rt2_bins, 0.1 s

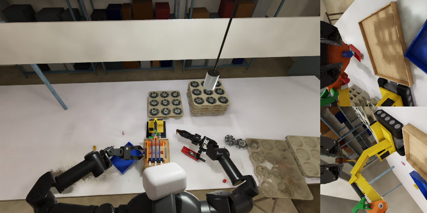R 560 -163 207, 54 84 -3, -68 45 57, 11. L 394 120 221, 24 -73 -64, 93 -3 37, 36. Camera -57 16 1258, 64 -3 -77, -5 -100 0

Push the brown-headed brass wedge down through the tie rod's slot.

0 121 128 133 131 120 133 255 128 128 128 128 128 128 157
